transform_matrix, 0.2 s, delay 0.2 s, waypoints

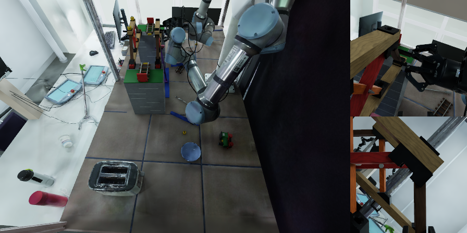R 549 -134 436, 100 8 -1, 6 -72 69, 28. L 458 33 458, 20 -86 -48, -91 -34 23, 34. Camera 384 1118 1019, 2 -57 -82, -100 -5 1
right matrix: -0.046 0.063 0.997 0.549 0.692 -0.718 0.077 -0.134 0.721 0.693 -0.011 0.436; gripper: 0.028
left matrix: 0.357 -0.913 0.197 0.458 -0.390 -0.337 -0.857 0.033 0.849 0.229 -0.476 0.458; gripper: 0.034

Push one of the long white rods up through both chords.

right matrix: -0.047 0.066 0.997 0.534 0.697 -0.713 0.080 -0.135 0.716 0.698 -0.013 0.437
left matrix: 0.356 -0.915 0.192 0.458 -0.389 -0.332 -0.859 0.033 0.850 0.231 -0.474 0.457
